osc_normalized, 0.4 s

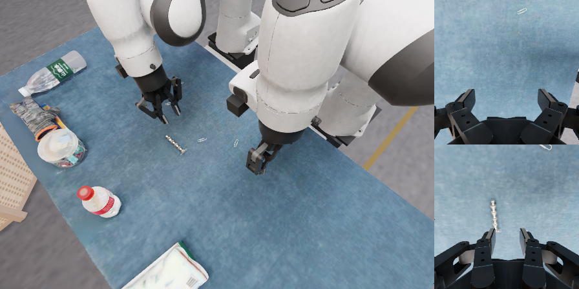R 434 -62 110, -3 31 -95, -100 -5 1, 34. L 367 237 225, -7 10 -99, -100 -5 7, 85. Camera 590 308 661, -31 -34 -89, -74 67 0

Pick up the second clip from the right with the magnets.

[0.050, 0.087, -0.167, 0.055, -0.001, 0.009, 0.20, -0.052, 0.164, 0.057, -0.047, 0.004, 0.000, -0.99]
